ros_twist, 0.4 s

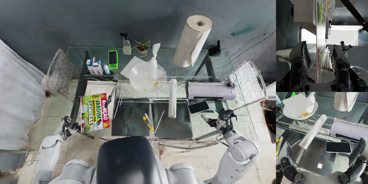R 354 -457 281, 90 34 -27, 35 -94 -2, 126. L 323 373 45, 64 -76 -12, 8 -9 99, 50. Camera 77 -32 1069, 45 1 -90, 3 -100 0

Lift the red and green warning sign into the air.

right_twist: {linear: {x: 0.000, y: 0.000, z: 0.000}, angular: {x: 0.00, y: 0.00, z: 0.00}}
right_gripper: {position: 0.126}
left_twist: {linear: {x: 0.008, y: -0.008, z: 0.000}, angular: {x: 0.00, y: 0.00, z: 0.00}}
left_gripper: {position: 0.050}
